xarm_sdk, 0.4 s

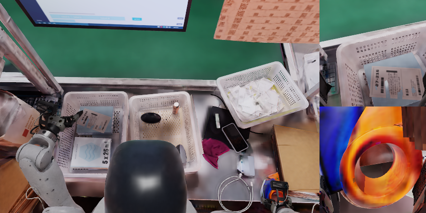R 132 -583 26, 46 -16 -87, -11 -99 12, 108. L 460 357 307, 93 -24 -26, -25 -97 0, 121. Camera 42 -32 1259, 41 0 -91, 3 -100 1
right.set_servo_cartesian([132.1, -583.4, 26.3, 171.9, -28.1, -2.8])
right.set_gripper_position(764)
left.set_servo_cartesian([459.7, 357.4, 306.7, 179.8, -74.7, -14.1])
left.set_gripper_position(850)

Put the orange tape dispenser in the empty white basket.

right.set_servo_cartesian([133.8, -582.9, 26.3, 172.2, -28.2, -3.0])
right.set_gripper_position(470)
